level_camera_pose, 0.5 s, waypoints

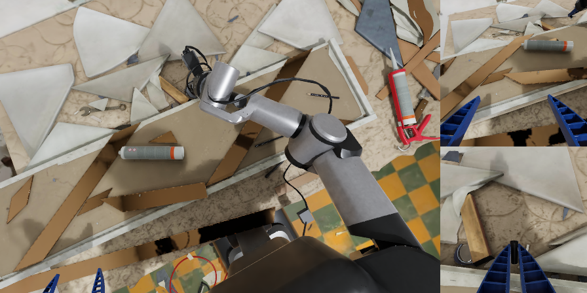R -87 696 315, -30 82 49, 85 0 52, 11. L -363 520 -286, -11 58 81, 99 1 13, 102. Camera 795, 0 100 10, 100 0 0
R478674329470582549585500552011 L409630179489558581599501513102

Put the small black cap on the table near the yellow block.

R480689334470582549586500552000
